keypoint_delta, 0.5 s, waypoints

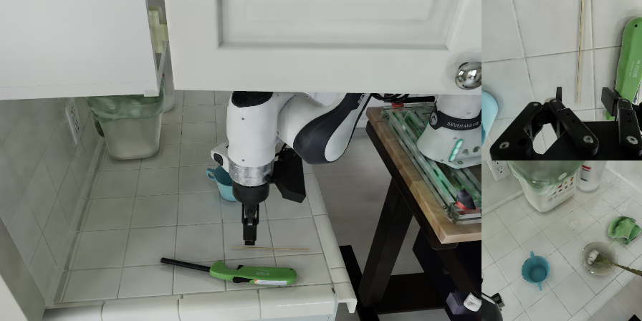R 18 683 612, 0 100 0, -4 0 -100, 58. Camera 740, 0 62 78, 100 0 0

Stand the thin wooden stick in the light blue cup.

R498536498501501491501500510
